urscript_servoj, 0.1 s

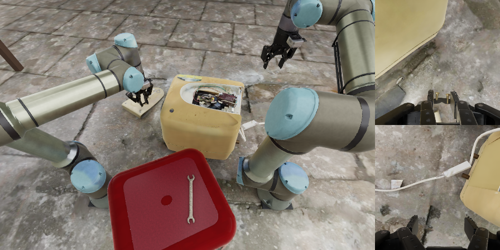R joints 76 -97 86 -79 -90 -23, 451 -377 399, -1 0 -100, -17 99 0, 70. L joints 48 -103 113 -99 -94 -82, 365 233 249, -5 -3 -100, -65 76 1, 27. Camera -271 1 888, 61 1 -79, 1 -100 -1
servoj([1.3266, -1.6977, 1.4925, -1.3728, -1.5764, -0.4039]) # right
rq_move(50) # right
servoj([0.8442, -1.8052, 1.9664, -1.7241, -1.6327, -1.4270]) # left
rq_move(176) # left

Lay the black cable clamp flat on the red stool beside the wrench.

rq_move(51) # right
servoj([0.7143, -1.9404, 1.9663, -1.5948, -1.6101, -1.4173]) # left
rq_move(255) # left
